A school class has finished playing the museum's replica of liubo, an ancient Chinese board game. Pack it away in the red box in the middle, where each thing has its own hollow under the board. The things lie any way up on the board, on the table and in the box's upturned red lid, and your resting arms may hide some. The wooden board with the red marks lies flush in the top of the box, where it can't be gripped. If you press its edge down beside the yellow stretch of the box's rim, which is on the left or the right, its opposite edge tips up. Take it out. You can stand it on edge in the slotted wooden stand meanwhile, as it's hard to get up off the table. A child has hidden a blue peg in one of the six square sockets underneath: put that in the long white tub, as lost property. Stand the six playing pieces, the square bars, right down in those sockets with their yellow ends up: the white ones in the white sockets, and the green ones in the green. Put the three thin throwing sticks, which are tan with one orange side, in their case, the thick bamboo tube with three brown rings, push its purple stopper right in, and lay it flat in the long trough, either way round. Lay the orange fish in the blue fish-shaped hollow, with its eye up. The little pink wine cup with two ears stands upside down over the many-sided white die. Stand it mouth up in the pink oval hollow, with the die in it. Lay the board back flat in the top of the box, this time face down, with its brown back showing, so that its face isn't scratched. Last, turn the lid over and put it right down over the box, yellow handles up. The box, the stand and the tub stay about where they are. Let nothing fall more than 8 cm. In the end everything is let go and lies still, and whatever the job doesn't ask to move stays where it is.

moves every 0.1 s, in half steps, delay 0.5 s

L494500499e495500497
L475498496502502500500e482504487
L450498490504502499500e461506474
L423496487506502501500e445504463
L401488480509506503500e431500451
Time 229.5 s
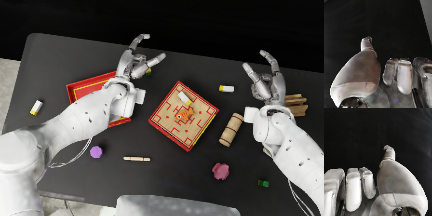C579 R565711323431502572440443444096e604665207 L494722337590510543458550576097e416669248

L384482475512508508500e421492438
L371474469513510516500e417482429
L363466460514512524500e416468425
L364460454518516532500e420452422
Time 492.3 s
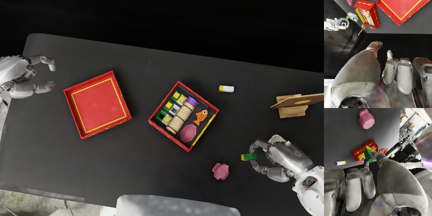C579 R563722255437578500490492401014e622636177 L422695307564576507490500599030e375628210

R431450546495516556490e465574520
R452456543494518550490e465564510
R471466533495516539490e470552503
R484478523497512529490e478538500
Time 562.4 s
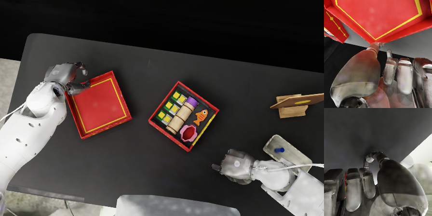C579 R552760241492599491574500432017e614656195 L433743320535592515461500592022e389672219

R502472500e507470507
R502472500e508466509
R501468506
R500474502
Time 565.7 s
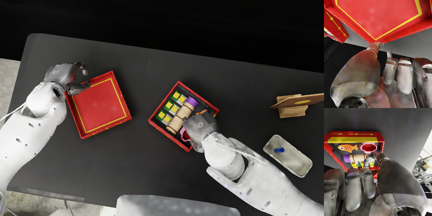C579 R522734273501600501514501401017e599677201 L433743320535592515461500592022e389672219

hold
R500512500
R500524500502500500490
R498528498504500499490
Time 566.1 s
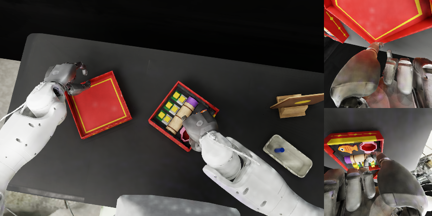C579 R522735273501600500509500400017e596680200 L433743320535592515461500592022e389672219

R498528498
R500528498502502502490
R500526498
R500522498
R498518498
R498516498
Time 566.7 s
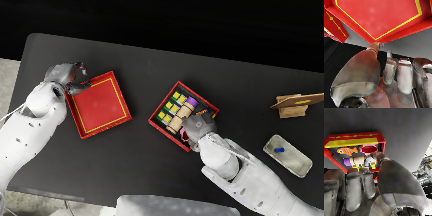C579 R522739273501600501509501400017e595681199 L433743320535592515461500592022e389672219

R500508498502500500517
R500500500502500500517
R500500500500500500514
hold
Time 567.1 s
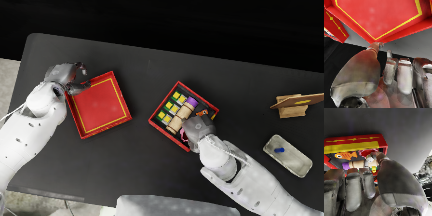C579 R522744273501600502508502400017e594682198 L433743320535592515461500592022e389672219

R500488500
R500476500
R502472500
R502478500
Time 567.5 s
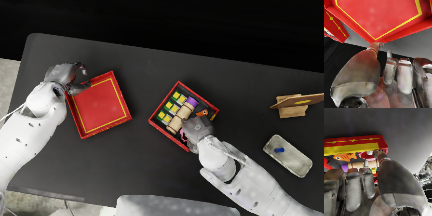C579 R522745273501600503508503400029e594682198 L433743320535592515461500592022e389672219

R500478502500500500491
R500474500500500500491
R500478500
R502490500
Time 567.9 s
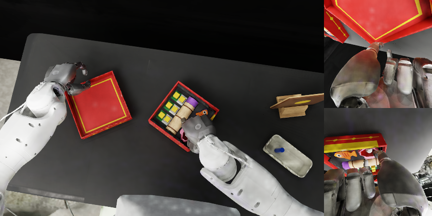C579 R522741273501600503508502400030e595682198 L433743320535592515461500592022e389672219

hold
hold
hold
hold
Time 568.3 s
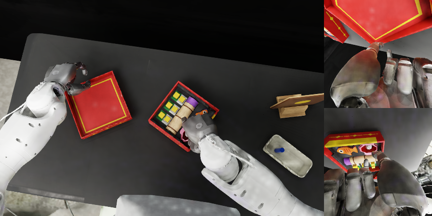C579 R522737273501600503508502400023e596681198 L433743320535592515461500592022e389672219

R507502503e502496502
R525508514500498498500e511484506
R551512528498494498500e524468512
R580508541498494498500e535452514
R610500552497494496500e543438515
R636488560e546428510
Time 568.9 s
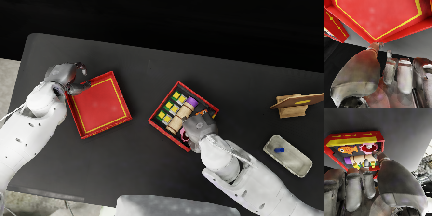C579 R522736273501600503508503400023e597680199 L433743320535592515461500592022e389672219

R659468564e547422502
R675448564502500500500e546418494
R682428554506500501500e542418485
R680414542511502502500e538422475
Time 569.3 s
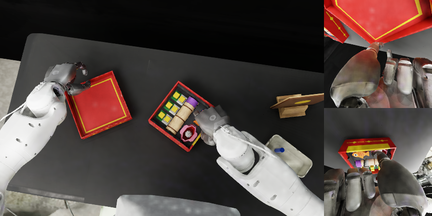C579 R535738279502600501512500401023e602672200 L433743320535592515461500592022e389672219

R671406528511504502500e531430470
R652406513511504502500e525442469
R626416501511502502500e519454470
R593436496511502502500e512468476
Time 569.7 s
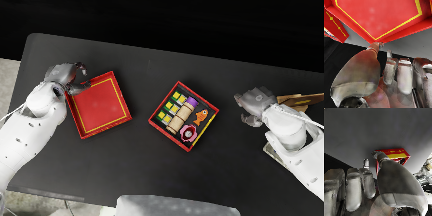C579 R569731292502600501513500401023e611657200 L433743320535592515461500592022e389672219

R554462497506502501500e508482485
R522484498e503492495
R502496500
hold
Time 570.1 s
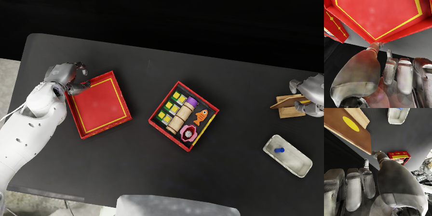C579 R603712296500600508511508401023e618643195 L433743320535592515461500592022e389672219

hold
hold
hold
R500512502
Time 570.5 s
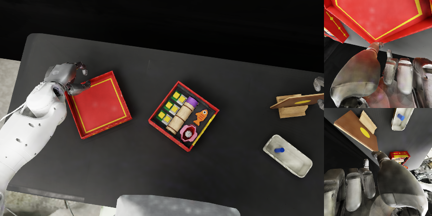C579 R612705296499599512510512401023e619639192 L433743320535592515461500592022e389672219

R501524504
R499530504
R499530504
R499528504
R499526504
R497528505
R499530504
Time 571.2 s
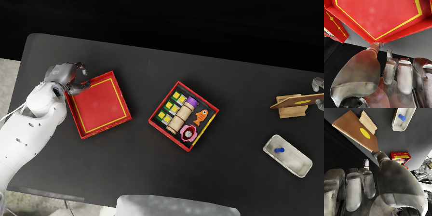C579 R612708296499599512510512401022e619640193 L433743320535592515461500592022e389672219

R498530502
R498528502
R499524504
R499526504
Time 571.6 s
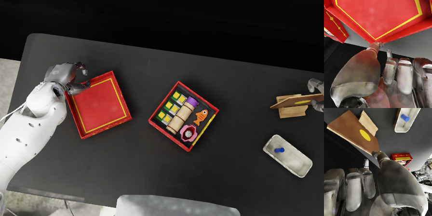C579 R612714297499599512510512401022e618643196 L433743320535592515461500592022e389672219

R498528502e493502517
R498522502e494498515
R499506504500500500478
R500502502500500500478
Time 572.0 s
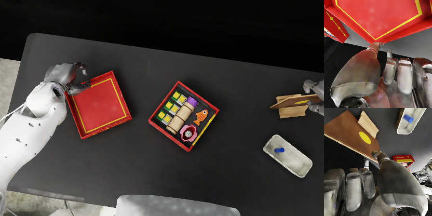C579 R612720298499599512510512401022e616645198 L433743320535592515461500592022e389672219

hold
hold
hold
R500488500
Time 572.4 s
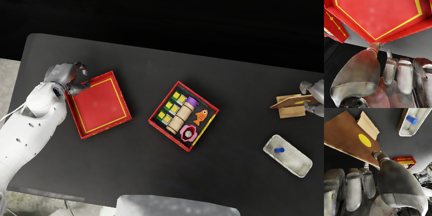C579 R612724299499599511510511401014e615645200 L433743320535592515461500592022e389672219

R500476500
R500470500
R500470500
R500470502
R500472502
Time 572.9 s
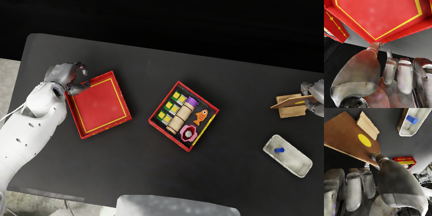C579 R612724299499599511510511401006e615645200 L433743320535592515461500592022e389672219

R500474500
R502472498
R502472500
R500472500
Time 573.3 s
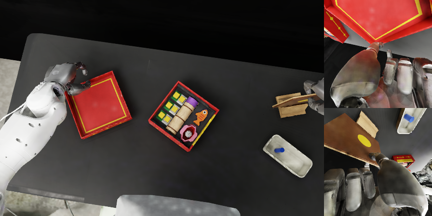C579 R612718299499599511510512401006e617643198 L433743320535592515461500592023e389672219

R500470500
R500474500
R500474500
R500472498e504480497
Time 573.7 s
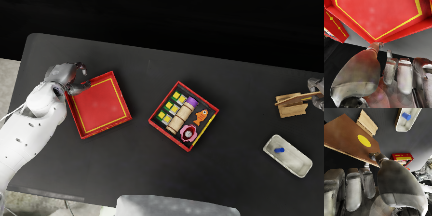C579 R612713299499599512510512401006e617641197 L433743320535592515461500592023e389672219

R502472498e504478497
R502468502
R500470500
R498474500
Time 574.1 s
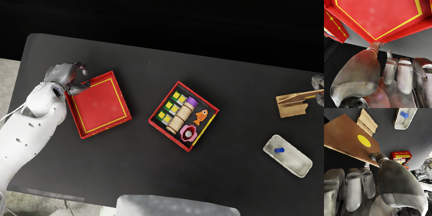C579 R612707299499599512510512401006e618639196 L433743320535592515461500592023e389672219

R500486500
hold
hold
hold
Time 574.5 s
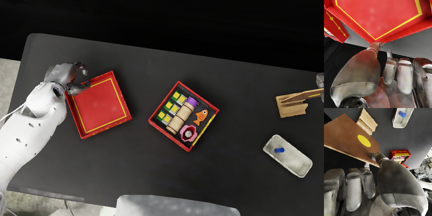C579 R612701299499599512510512401006e619635195 L433743320535592515461500592023e389672219

R496500501e500500500
R486502502501500506497e500502500
R473504507504500511497e498506502
R461504509505502517497e498508502
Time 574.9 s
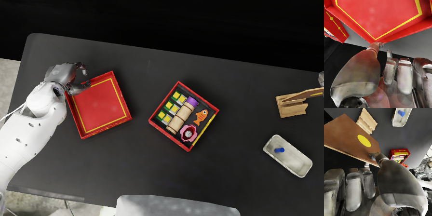C579 R612699299499599512510512401006e619635195 L433743320535592515461500592023e389672219

R449504511506504521497e498510502
R440504514507506527497e499514504
R432502516505508532497e497518505
R429502514504510536497e497518505
R427502512503514540497e496520503
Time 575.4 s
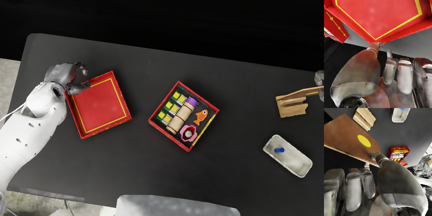C579 R608699300493599513509514401006e619635195 L433743320535592515461500592023e389672219

R427500512501518544497e496522503
R429500510500520547497e496524503
R433500509496522547497e494526501
R437504509492526550497e494528501
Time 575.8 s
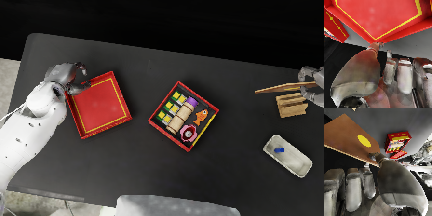C579 R595699303473594519500519402006e618638196 L433743320535592515461500592023e389672219

R444508507489528553497e494530499
R452512504484530551497e494530499
R458520501478532552497e493530497
R463528496475534553497e493532495
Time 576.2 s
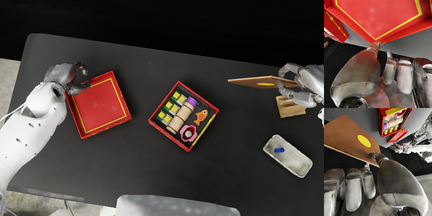C579 R577698306443578526477515404006e617644196 L433743320535592515461500592023e389672219

R466536492470534552497e493532493
R469544485466534548497e492530491
R470550479461534547497e492530489
R471554472459532547497e492530489
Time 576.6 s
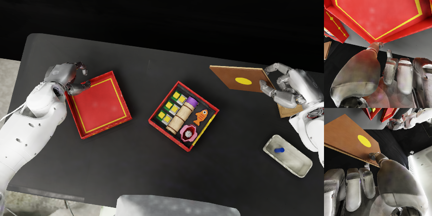C579 R568700307425557533456495410006e616649196 L433743320535592515461500592023e389672219

R468560465457528546497e492528489
R465562459456526542497e492528487
R462560456456524540497e492526487
R461556452456522538497e492524487
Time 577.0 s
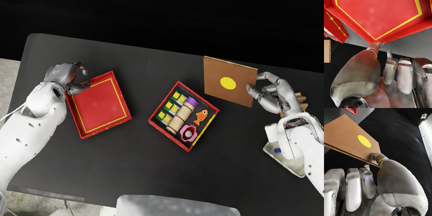C579 R561707305417536544444456430006e614656195 L433743320535592515461500592023e389672219

R461550448457520536497e492522487
R459546448461516531497e494520487
R461540452464512528497e492518489
R464532453468510526497e494516489
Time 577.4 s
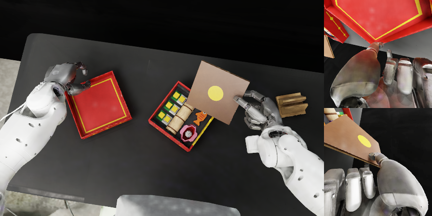C579 R554719298418523552453421461006e613662192 L433743320535592515461500592023e389672219

R467524459471508521497e494512491
R472518468476506516497e495510493
R480512477484504511497e497508494
R487508486491502506497e497504496
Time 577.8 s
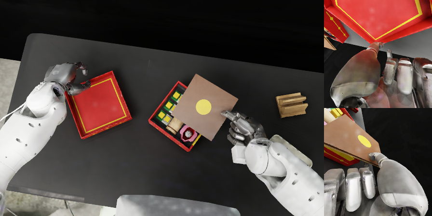C579 R546730287420520557472404494006e611666189 L433743320535592515461500592023e389672219

R495504493e500502498
hold
hold
hold
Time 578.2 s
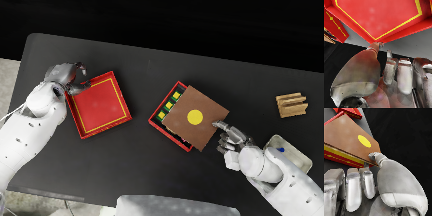C579 R540734280421519558486402514006e610668188 L433743320535592515461500592023e389672219

hold
R498510502
R494522503
R494518501
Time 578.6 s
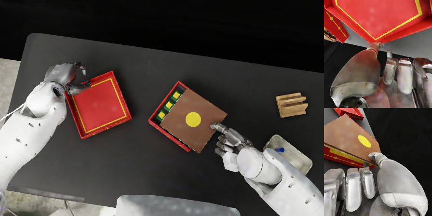C579 R539735278421520558488402517006e610669187 L433743320535592515461500592023e389672219

R496512501
R500514500
R500512500497498494514
R498508500492498489506
R498508500490500488510
R498506500492500487506
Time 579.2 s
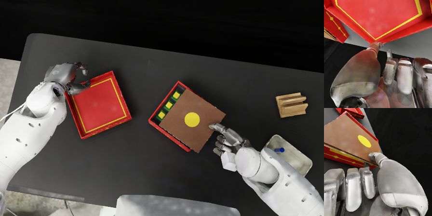C579 R538738279421520558488402517006e609671188 L433743320535592515461500592023e389672219

R498506500492500487512
R500506502492500487509
R505500493495500493508e507480515
R510494486500500498505e515476504
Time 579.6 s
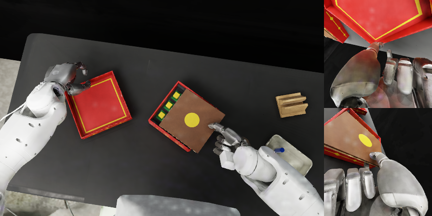C579 R538741279422526557483404521011e608671190 L433743320535592515461500592023e389672219

R516492487
R512494486
R510496488
R509496490
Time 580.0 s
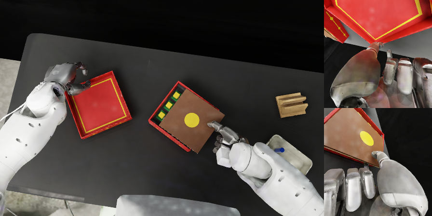C579 R538742278425536555475407527023e608670193 L433743320535592515461500592023e389672219

R505496493
R496490490500500500509
R492482487500500500509e509482503
R491480485500500500505e511480502
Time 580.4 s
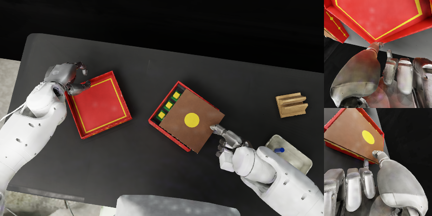C579 R541741275425537555474407527026e610666192 L433743320535592515461500592023e389672219

R492478487
R492486489
R497494496
hold
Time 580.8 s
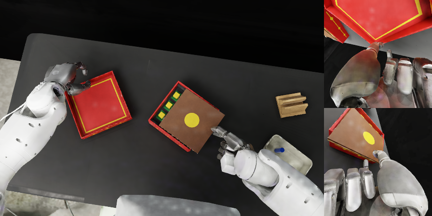C579 R541739273425537555474407527032e611665191 L433743320535592515461500592023e389672219

hold
hold
R493500505
R486500511
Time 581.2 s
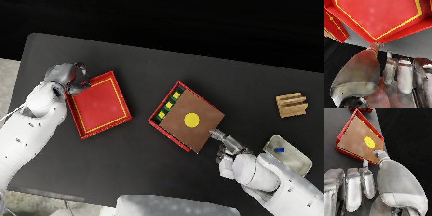C579 R539736271425537555474407527034e613662191 L433743320535592515461500592023e389672219

R482498513
R482498513
R482500513
R482500513
R487500508
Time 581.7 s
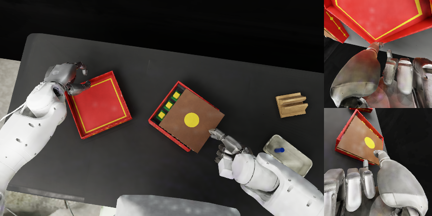C579 R538735271425537555474407527034e612663191 L433743320535592515461500592023e389672219

R489500506
R487500508e495494519
R489500508e495492519
R497486507
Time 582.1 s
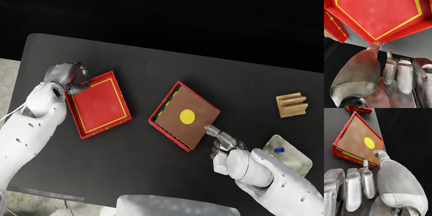C579 R534735274425537555474407527034e610665194 L433743320535592515461500592023e389672219

R502476498
R504472497
R506474497
R506472497
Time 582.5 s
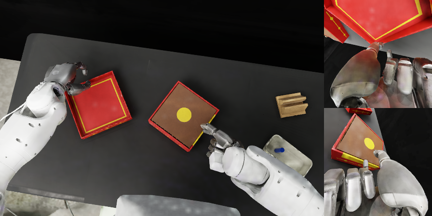C579 R532735276425537555474407527034e609665197 L433743320535592515461500592023e389672219

R504484499
R500496500
Re501492506
Re501490506
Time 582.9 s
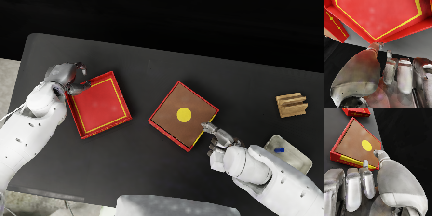C579 R532731276425537555474407527034e610662197 L433743320535592515461500592023e389672219

hold
hold
hold
L500512500
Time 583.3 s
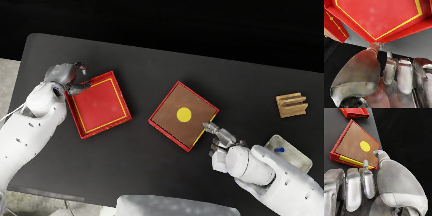C579 R533728275425537555474407527034e611661197 L433743320535592515461500592023e389672219

L500524500
L502528502
L502526502
L502520502
L500520500
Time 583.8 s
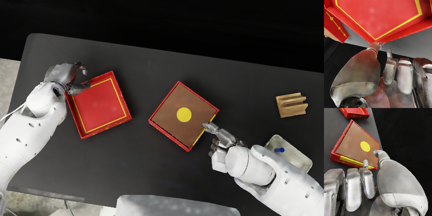C579 R532728275425537555474407527034e611660198 L433743320535592515461500592023e390672219

L500520500
L502516500
L502510500
L502508502
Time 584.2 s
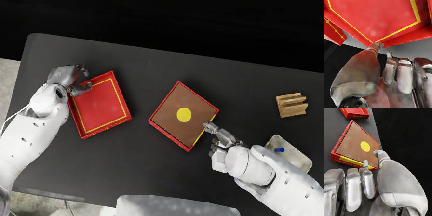C579 R532728275425537555474407527034e611660198 L433749320535592515461500592023e392675220

L500506502500502500482
L500502500500502500482
L500500500500500500495
L500498500500500500505
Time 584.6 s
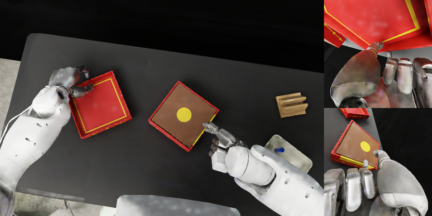C579 R532728275425537555474407527034e611660198 L433752320535592515461500592023e393677220

hold
hold
L500502500
hold
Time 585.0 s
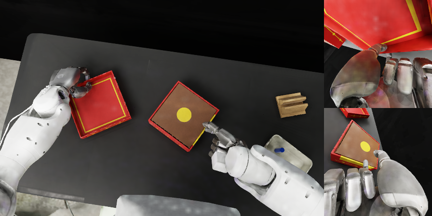C579 R532728275425537555474407527034e611660198 L433753321535592515462500592003e394677221

L500502500500500500496
hold
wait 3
L502488500
L500476500
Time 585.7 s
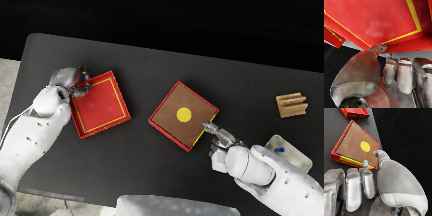C579 R532728275425537555474407527034e611660198 L433753321535592515461500592003e394677221

L498470500
L498470500
L498472500
L498478500
L498490500
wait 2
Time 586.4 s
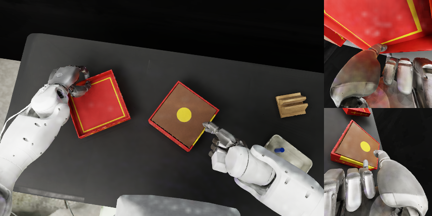C579 R532728275425537555474407527034e611660198 L433749320535592515462500592003e392675220

hold
L527498493498500490500e504508497
L599488475496504464500e514528487
L682466449493508434500e530552475
